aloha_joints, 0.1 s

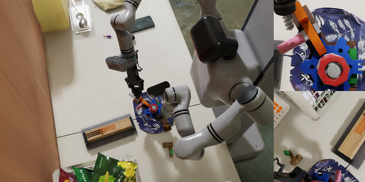R joints -121 -70 38 -85 -67 -57 -185, 309 -64 167, -8 50 -86, 67 -61 -42, 32. L joints -53 -104 143 105 129 85 -193, 209 49 57, 4 -11 -99, -98 -20 -1, 29. Camera 436 542 1385, -9 -44 -89, -98 21 0
[-0.922, -1.809, 2.502, 1.837, 2.245, 1.482, -3.365, 0.45, -2.106, -1.216, 0.663, -1.490, -1.171, -0.999, -3.233, 0.49]

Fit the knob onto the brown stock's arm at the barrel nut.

[-0.862, -1.720, 2.534, 1.908, 2.277, 1.367, -3.214, 0.00, -2.112, -1.310, 0.694, -1.384, -1.147, -1.039, -3.445, 0.00]
